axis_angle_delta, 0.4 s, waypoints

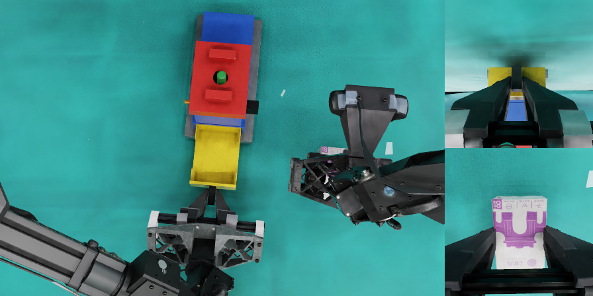R -50 -163 46, 26 -1 -97, -8 -100 -1, 43. L -84 19 41, 71 -6 -70, 9 100 0, 10. Camera -160 -6 800, 19 1 -98, 0 -100 -1

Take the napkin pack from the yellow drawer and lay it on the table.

right position: 0.4 -0.2 -0.6; rotation: -0.78 -0.41 -0.47 1.2; gripper: 3.0
left gripper: 0.0
